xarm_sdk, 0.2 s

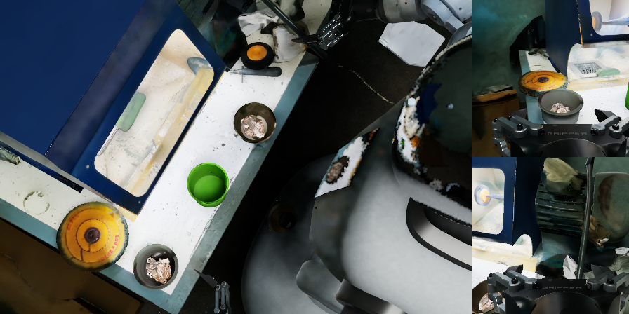R 304 -314 202, 78 26 -57, 29 -96 -3, 103. L 256 249 71, 91 -20 -35, -22 -98 0, 103. Camera 150 200 1197, 12 -21 -97, -87 -49 0
right.set_servo_cartesian([304.1, -314.5, 202.3, -176.7, -55.0, 14.4])
right.set_gripper_position(850)
left.set_servo_cartesian([256.5, 249.4, 71.3, -179.3, -69.3, -13.3])
left.set_gripper_position(850)

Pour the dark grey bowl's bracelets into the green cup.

left.set_servo_cartesian([261.3, 247.4, 64.9, -179.3, -68.8, -14.3])
